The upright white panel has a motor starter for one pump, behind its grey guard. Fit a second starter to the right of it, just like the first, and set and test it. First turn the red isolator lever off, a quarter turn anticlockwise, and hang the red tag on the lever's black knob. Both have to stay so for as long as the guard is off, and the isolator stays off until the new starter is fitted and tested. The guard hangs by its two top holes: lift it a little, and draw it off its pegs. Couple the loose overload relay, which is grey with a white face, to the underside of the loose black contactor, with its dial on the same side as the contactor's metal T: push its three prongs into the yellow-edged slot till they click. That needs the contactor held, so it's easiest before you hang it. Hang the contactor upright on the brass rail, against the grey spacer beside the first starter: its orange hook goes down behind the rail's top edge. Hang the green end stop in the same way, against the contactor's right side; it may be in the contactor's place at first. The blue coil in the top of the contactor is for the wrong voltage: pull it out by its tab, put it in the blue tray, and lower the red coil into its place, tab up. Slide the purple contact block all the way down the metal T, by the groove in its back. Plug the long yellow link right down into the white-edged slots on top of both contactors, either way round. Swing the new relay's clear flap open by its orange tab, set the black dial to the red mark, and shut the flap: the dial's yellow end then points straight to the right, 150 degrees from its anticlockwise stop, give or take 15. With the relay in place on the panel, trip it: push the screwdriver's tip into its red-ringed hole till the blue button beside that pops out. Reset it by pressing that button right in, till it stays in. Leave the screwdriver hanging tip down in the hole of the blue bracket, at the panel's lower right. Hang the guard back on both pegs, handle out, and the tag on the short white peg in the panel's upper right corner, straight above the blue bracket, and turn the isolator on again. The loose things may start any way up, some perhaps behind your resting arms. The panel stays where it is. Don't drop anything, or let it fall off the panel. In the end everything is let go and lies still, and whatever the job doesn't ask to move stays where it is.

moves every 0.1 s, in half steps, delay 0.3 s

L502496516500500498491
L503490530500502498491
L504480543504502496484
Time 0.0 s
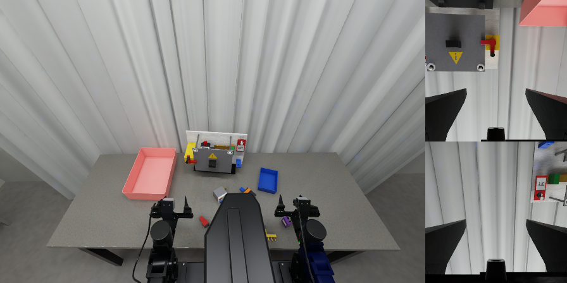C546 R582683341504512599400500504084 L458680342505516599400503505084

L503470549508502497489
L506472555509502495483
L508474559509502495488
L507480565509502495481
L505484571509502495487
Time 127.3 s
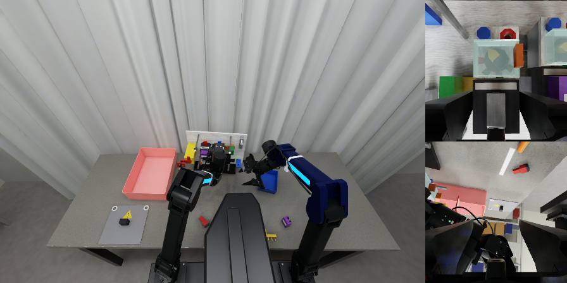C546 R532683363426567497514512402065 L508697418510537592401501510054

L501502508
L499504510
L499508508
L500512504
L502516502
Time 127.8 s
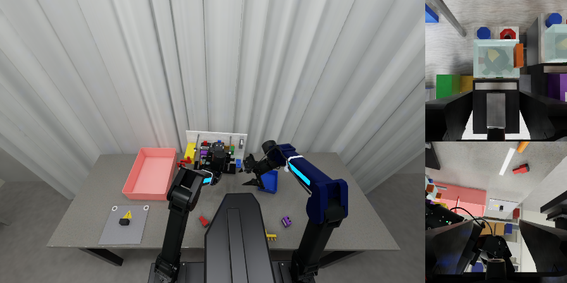C546 R532683363426567497514512402065 L507696419509536593400500510054

L504514502
L504512502
L504508502
L504510502
L504510502
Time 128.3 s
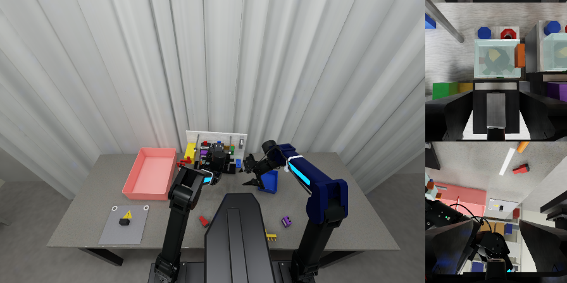C546 R532683363426567497514512402065 L507699420509538592400500510054

L504510502
L504508502
L502506502
L502506502
L502506502
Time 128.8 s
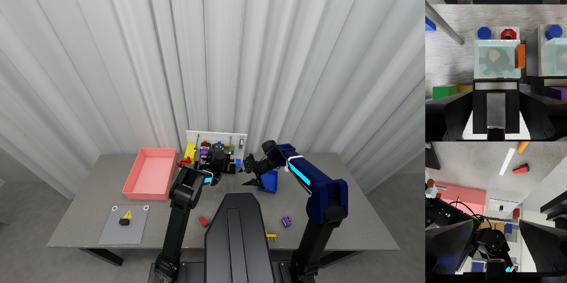C546 R532683363426567497514512402065 L507700420509537592400500510054

L502506502
L502506502
L504506502
L502506502
L502506502
L502506502
L502506502
L504506502
L502506502500502500514
L502506502500502500512
L504506502500502500510
L501526492492504503500
L499528492492502503500
L499526492492502503500
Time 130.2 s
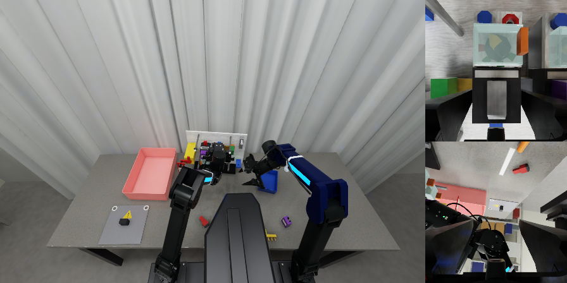C546 R532683363426567497514512402065 L508697421510533594400501510064

L496518496
L498512498
L498506500
L498506500
L498504500
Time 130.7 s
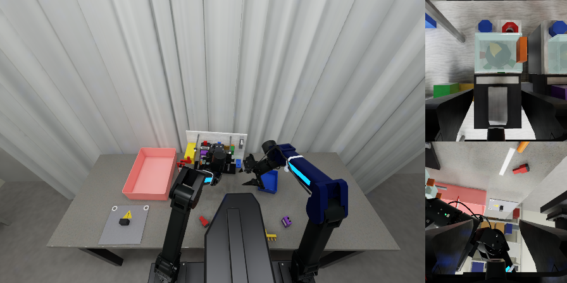C546 R532683363426567497514512402065 L508699420510536593401500511064

L498504500
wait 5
R507512509506504501494 L496496481
R514522516512510501494 L494490465
R527532527522518504484 L497470447
R539538536530522505487 L504442438510500497500
R529528533524518502492 L505448454510498497500
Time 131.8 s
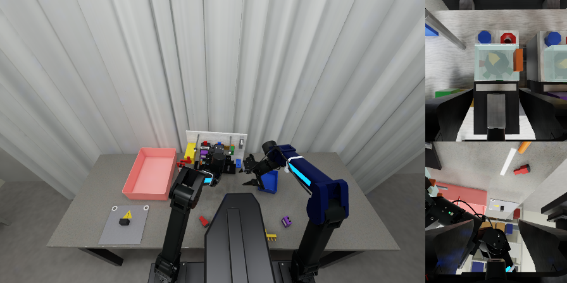C546 R533685364425566503511516402057 L506703415510541591401500511064

R535526536526518503485 L506456464512504503500
R545530537532522503486 L508464465511510509500
R562532539538528504479 L508470477514522518494
R562524541540528504486 L511476493518530524494
R565514537540528502480 L510482501519534528492
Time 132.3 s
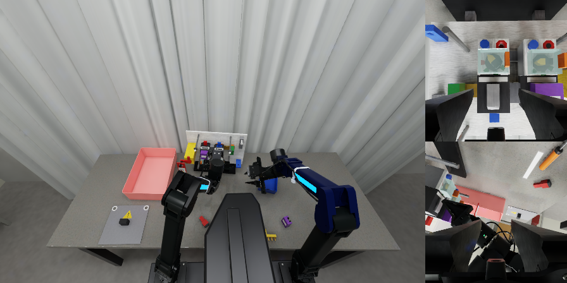C546 R542693370425562525496534406035 L504700405511540591401498513064

R567510533540528502486 L510482503521534530495
R570502525542528500484 L512486501523536530492
R572498521542528500491 L512488501525536531494
R571488515542526498500 L512488501527534531492
R569482511540526498500 L512486501529534531495
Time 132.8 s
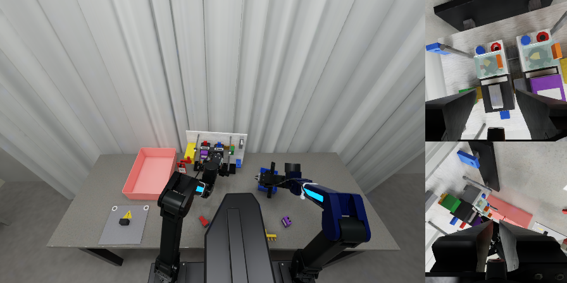C546 R557698375433548557476559422000 L504701404525537589409477535053

R568474503540526498500 L512484499531532529493
R566470499542526498500 L510484499531532529495
R556468488539522496500 L512484499531532529493
R544466478535520495500 L512486499533532530495
R525476456522512498500 L510488499533530530493
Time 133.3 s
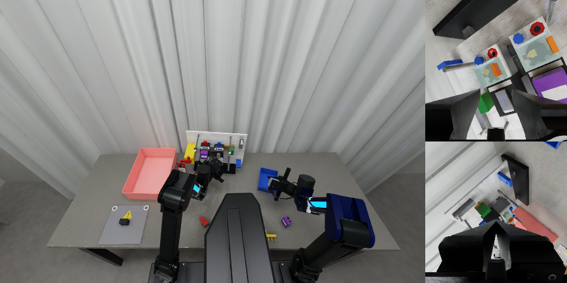C546 R573696376448528581464579450000 L503704403539531587427453550042

R512484445512508499500 L510486497534526526495
R503492454506504501500 L512482497528520519500
R500496464 L512482497530520521500
R501498468 L510486499532524523500
R500498480 L506490499536526526500
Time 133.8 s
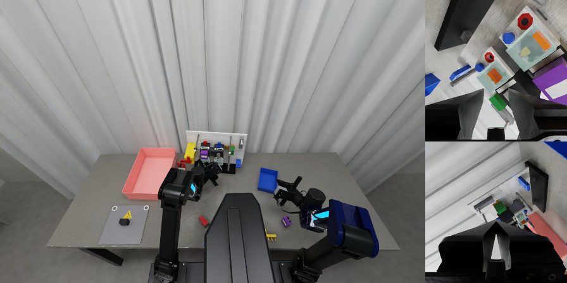C546 R578691366455516588462586466000 L503706403551525582449432552034

R501502492 L506490497537526528500
L509488495541526528500
L511488495542526526500
L509490495542526526500
L509490495542524526500
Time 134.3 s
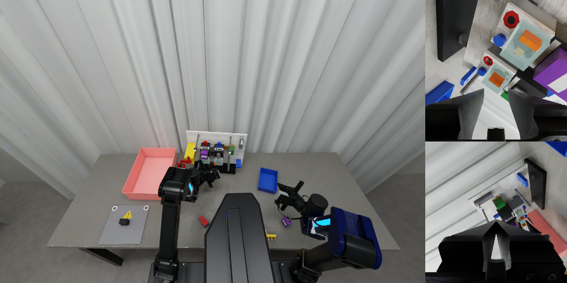C546 R578691362455515588462586466000 L502709403561519577472415544034

L509492495542524526500
L509492493542524524500
L507494493544522525500
L507494493544522525500
L509490495531514515500
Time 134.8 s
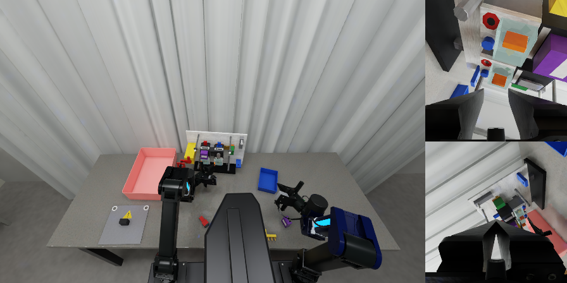C546 R578691362456515588462586467000 L501711402572512568497402520034

L511486495517508508500
L512484497510504503500
L512486499508502501500
L512486499508502501500
L510486499508502501500
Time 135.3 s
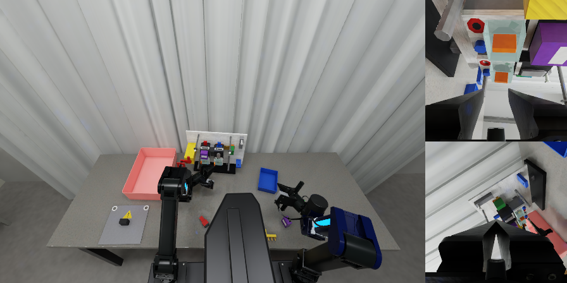C546 R578691362456515589462586467000 L500712401576509564506400507034

L508490499
L506492501
L504494500
L502494502
hold
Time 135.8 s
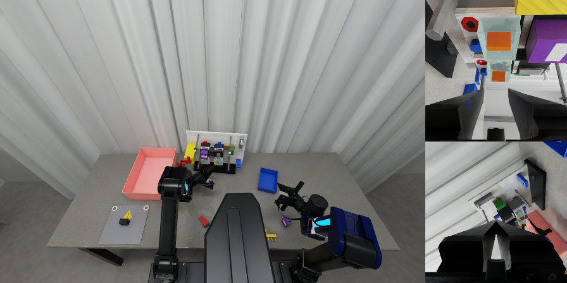C546 R578691362456515589462586467000 L501711401577507564506400504034

hold
hold
hold
L501500510
L502500518
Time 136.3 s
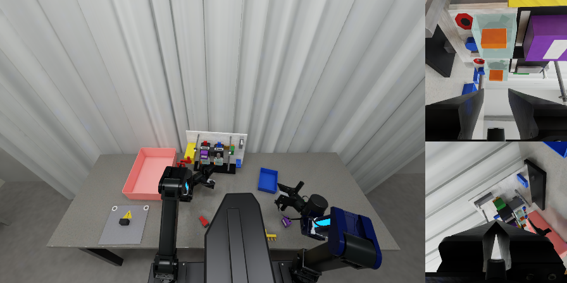C546 R578691362456515589462586467000 L502710401577507564506400504034

L502504520
L503512512
L501512510
L501510512
L503510514
L503510514
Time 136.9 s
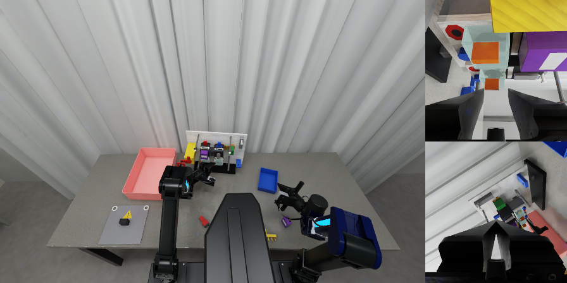C546 R578691362456515589462586467000 L502708405577506564506400502034

L501510508
L502510502496498502479
L500510500496498500479
L500508500498500500485
L500508500498500500485
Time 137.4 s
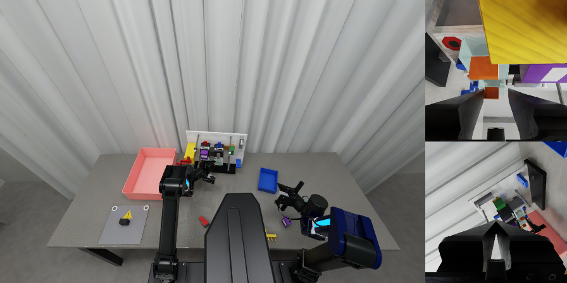C546 R578691362456515589462586467000 L503709407577506564506400502029

L500508500498500500485
L500508500
L500506500
L500506500
L500506500
L498506500
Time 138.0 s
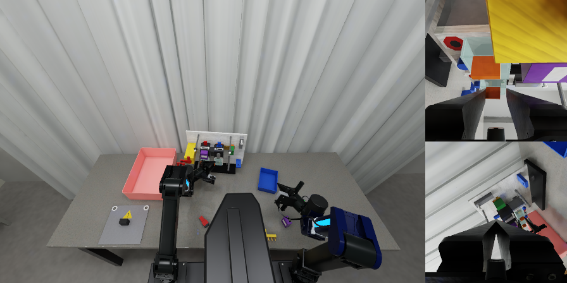C546 R578691362456515589462586467000 L503709407577506564506400502029

L498506500
L500506500
L500504500
L498504500
L498504500
L500504500
L500504500
L498504502
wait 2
L505504492498494500490
L507504487498490500490
L507500487498478498490
L509500487498474498490
L512500485498466498490
L512500485498462498490
L514500485498460496490
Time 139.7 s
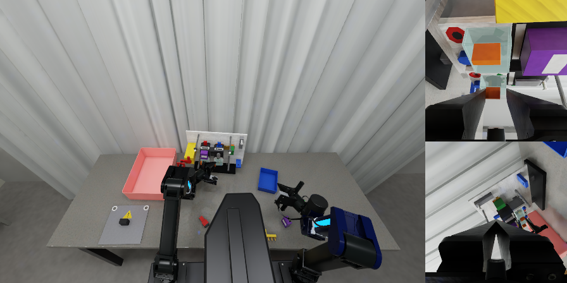C546 R578691362456515589462586467000 L503709406568506573505400503029

L516500486498460496490
L517500488498460496490
L517500490498460496490
L515502489496464496490
L515504491496466496490
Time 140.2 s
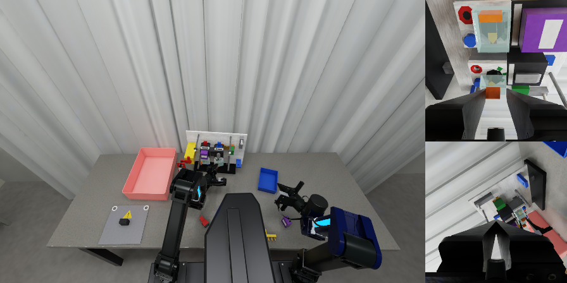C546 R578691362456515589462586467000 L506709403536505593502400504029

L513504495498476498490
L513504495498478498490
L517504496498478498490
L512504497496480498490
L510504497496488498490
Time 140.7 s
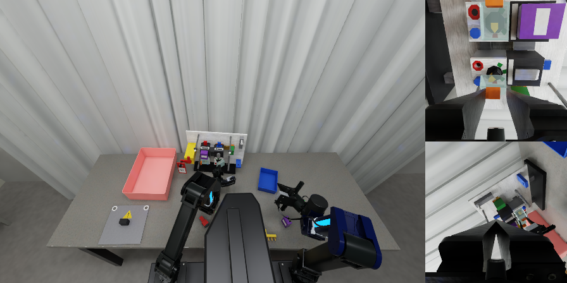C546 R578691362456515589462586467000 L508709402513505599500400505029

L510504499498496498490
L510504499498498498490
L508504499
L506504499
L506504501500504498514
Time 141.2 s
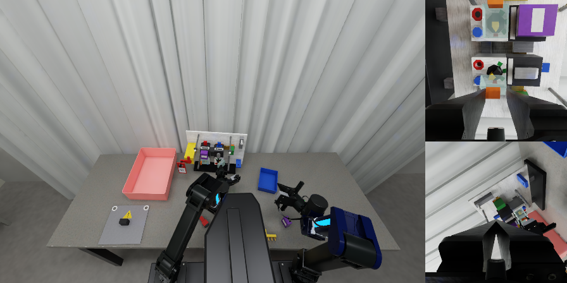C546 R578691362456515589462586467000 L509709401499505600499400505029

L506502501
L506500501500504498496
L508476505507504495490
L506480503506504497493
L504486502
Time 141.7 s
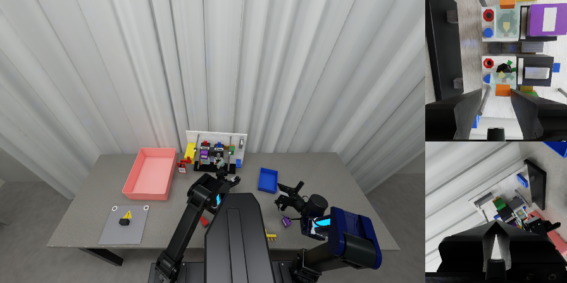C546 R578691362456515589462586467000 L509712400499509600500400509034

L502486500
L500488502
L500490502
L500492500
L500494500
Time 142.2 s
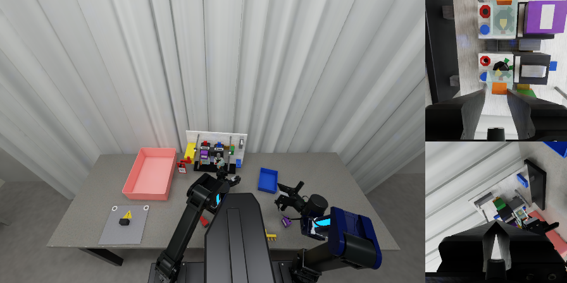C546 R578691362456515589462586467000 L510711401501508600499400508030

hold
hold
hold
hold
L498500496
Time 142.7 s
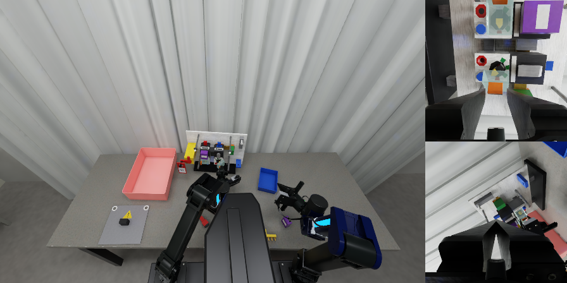C546 R578691362456515589462586467000 L510710401501507600499400507030

L497500492
L497500490500498498500
L497498490
L499498488
L499498488
L499498490
L497498490500500496500
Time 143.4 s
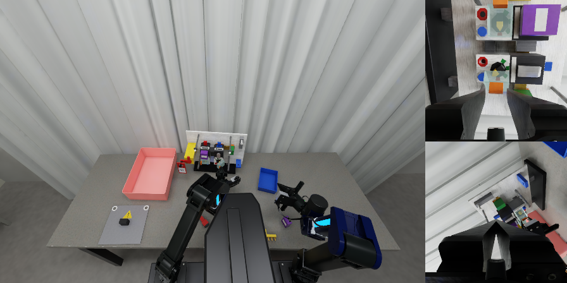C546 R578691362456515589462586467000 L509710399500507600499400507030

L493490493497498486493
L488482495496496476493
L484476500495494465487
L480482502492494459491
L476488504490492457488
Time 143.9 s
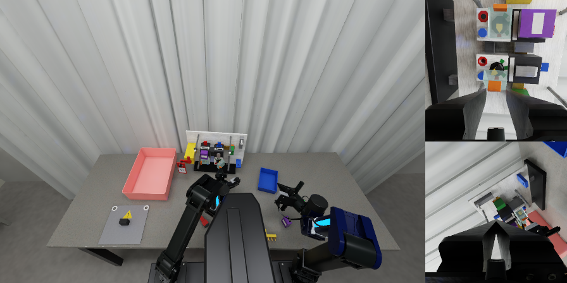C546 R578691362456515589462586467000 L508708397500507600492401507024

L474496503491492455492
L476506504493490455488
L478512504493490453492
L478520504493490455500
L478522504494490459500
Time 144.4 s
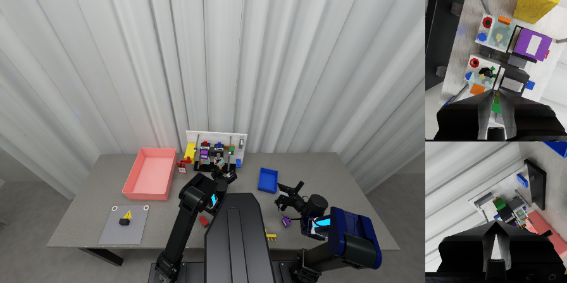C546 R578691362456515589462586467000 L503704397496513599458410510000

L484518502495494469500
L488520501496496478500
L492522501496496481500
L492522501496496483500
L492522501498496484500
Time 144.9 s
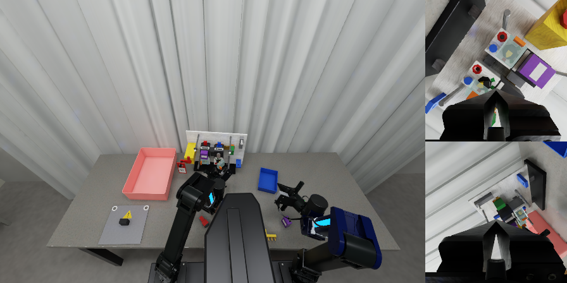C546 R578691362456515589462586467000 L499707398494517598437423509000

L490524501498496484500
L492520501497496486500
L496510502499498490500
L498506500
L498506500
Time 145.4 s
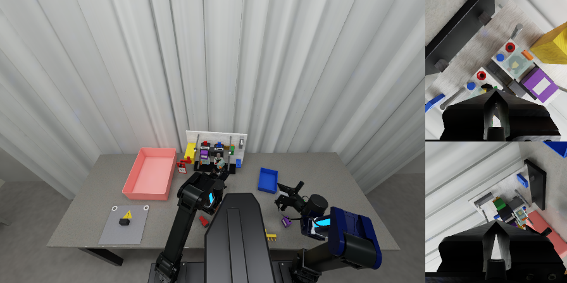C546 R578691362456515589462586467000 L498710398493519598429430508000

L498506500
L498506500
L500506500
hold
hold
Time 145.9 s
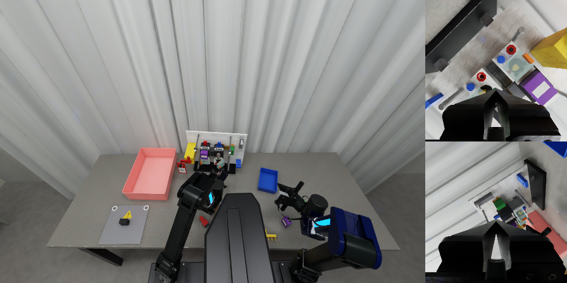C546 R578691362456515589462586467000 L497711398493519598427432508000

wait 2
L503498514
L503498528
L502500538
L504504541
L505506535
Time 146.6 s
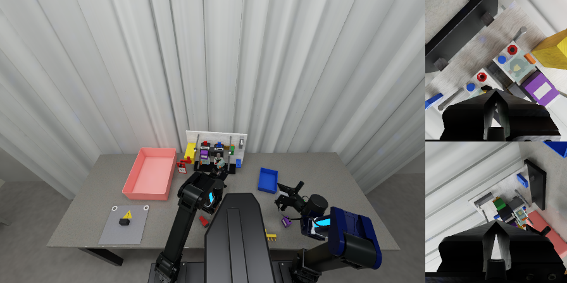C546 R578691362456515589462586467000 L498710402493518598426433507000

L503506526
L501506512
L500506504
L513506493
L525504489
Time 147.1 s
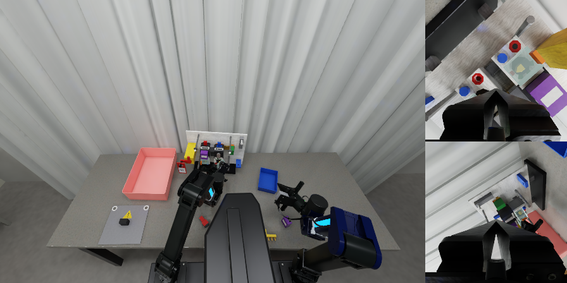C546 R578691362456515589462586467000 L499710408493519598426433507000

L536504484
L540504480
L526504487
L531504491
L533504495
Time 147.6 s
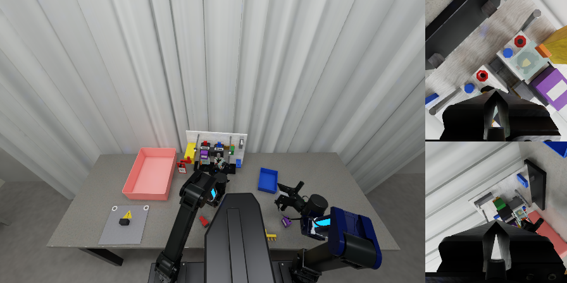C546 R578691362456515589462586467000 L503710406491519598427432506000

L537502496
L526502497
L516502500
L516502502
L520502502
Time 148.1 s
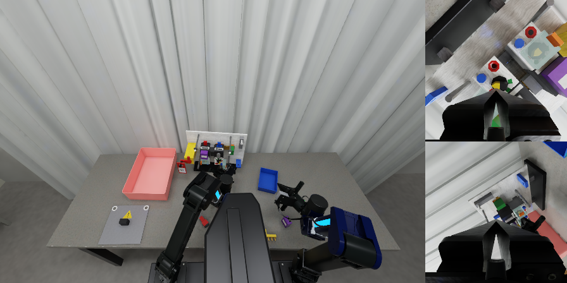C546 R578691362456515589462586467000 L509711405492519598427432507000

L520502502
L518502504
L516502502
L510502499
L506504499
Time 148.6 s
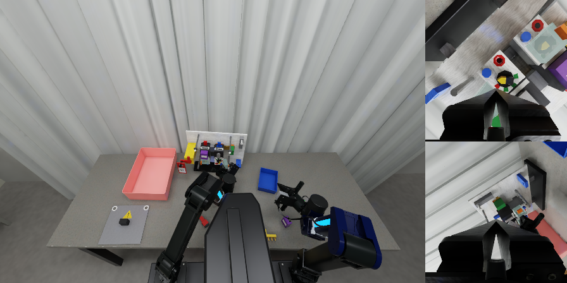C546 R578691362456515589462586467000 L512710406492519598427432507000

L504504498
L504502498
L504502498
L504502498
L504502498
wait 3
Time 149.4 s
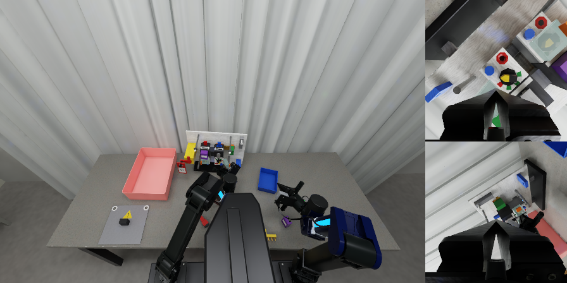C546 R578691362456515589462586467000 L513711406492519598427432508000

hold
L488500501498500496514
L476500500499500492506
L478498498502500480500
L482492498505500470500
L491488493506500460506
L491488493506500456507
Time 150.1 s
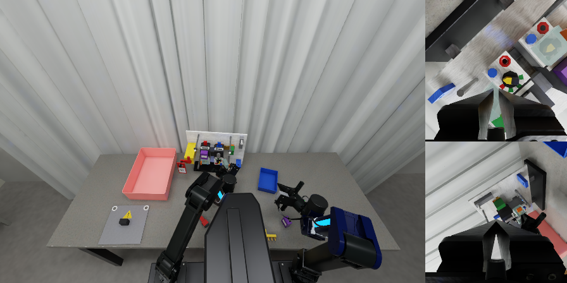C546 R578691362456515589462586467000 L511713405494521597424435509003

L491488493507498454509
L489488493507498452506
L489488493505498452508
L489486493505498454506
L489488493505498454507
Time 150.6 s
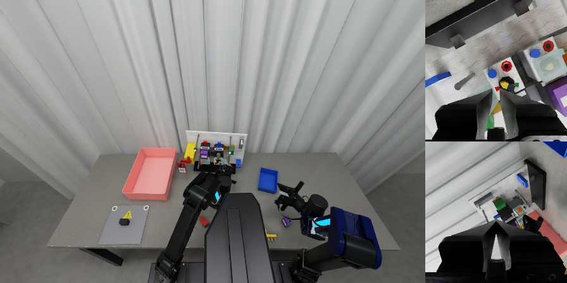C546 R578691362456515589462586467000 L509713402500520598408461508012

L489488491505500454505
L489490491503500454500
L489488491503500454500
L489488491503500454500
L489488493503500454500
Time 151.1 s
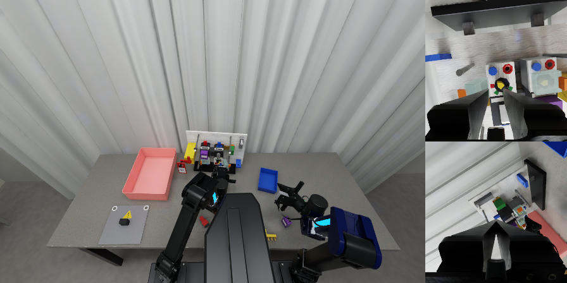C546 R578691362456515589462586467000 L508712400506518598400495507021

L489488493501500454500
L489490491500500456500
L490490495501498472500
L494490499501498486500
L494492501
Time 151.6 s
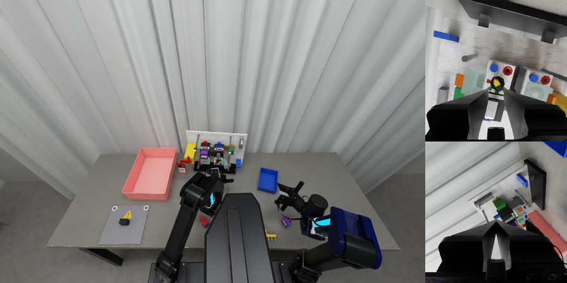C546 R578691362456515589462586467000 L506712397512516598405530507021

L494492501
L494492501
L494492501
L496494502
hold
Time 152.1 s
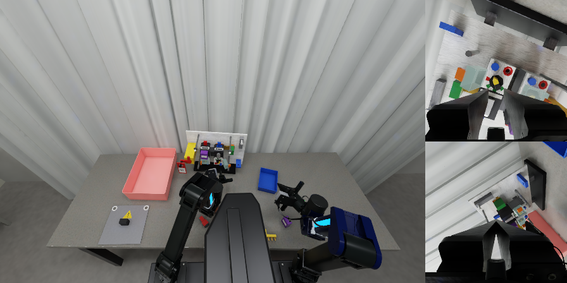C546 R578691362456515589462586467000 L506711397513515598407536507021

hold
hold
L500500504501498494500
L499500508500498484500
L501500514497496470500
L500506516494496461500
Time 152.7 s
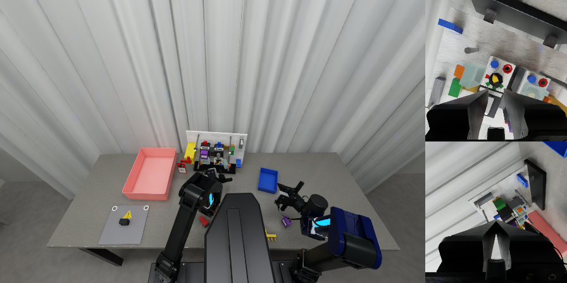C546 R578691362456515589462586467000 L506710398513514598408538507021

L504510517493496455500
L504512517491496455500
L504512517491496453500
L502512518491496453500
L502512518491496455500
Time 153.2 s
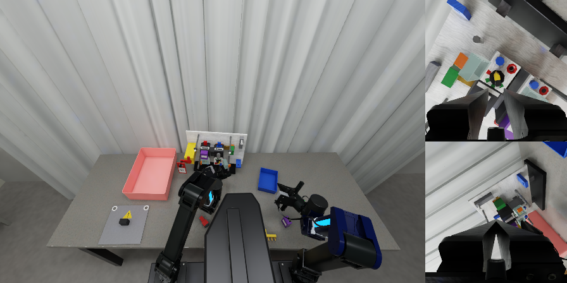C546 R578691362456515589462586467000 L506709401512512598421561502021

L502512516492496457500
L505512513494498465500
L503514512493498471500
L502512516494498483500
L502512516495500493500
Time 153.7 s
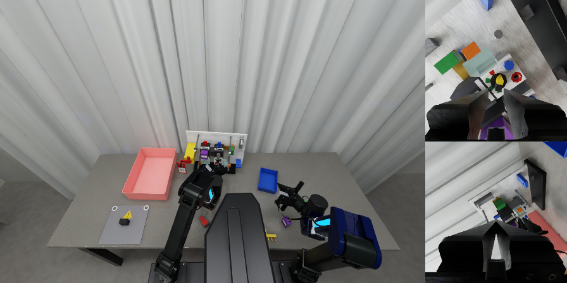C546 R578691362456515589462586467000 L506709406513511599445584497021

L503512514
L503514508
L503514508
L503512512
L504508519
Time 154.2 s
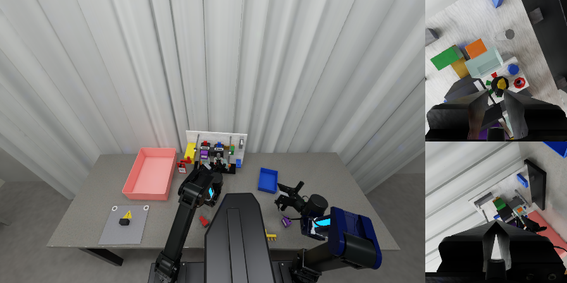C546 R578691362456515589462586467000 L507709409513512598452587496021

L504508519
L503510514496502500486
L501508510498502498486
L504510500498502498492
L506508499
